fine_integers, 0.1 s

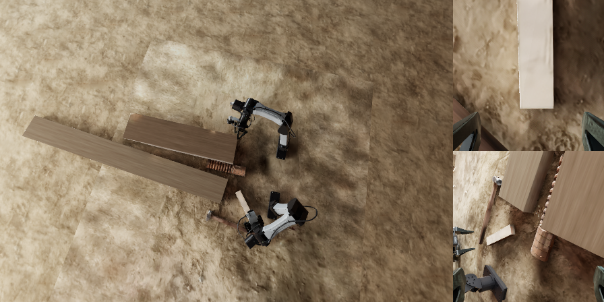R 379 -184 268, 21 80 -57, 27 -60 -75, 98. L 165 350 116, 22 -25 -94, -79 -61 -3, 77. Camera 379 164 1339, 4 -20 -98, -98 -21 0
37936,-18358,26800,-21936,-1918,-3859,9762,16532,34968,11603,26688,-13268,4700,7734

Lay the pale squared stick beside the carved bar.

37927,-18351,26807,-21935,-1921,-3862,9820,16733,34535,11612,26488,-12869,5168,7658
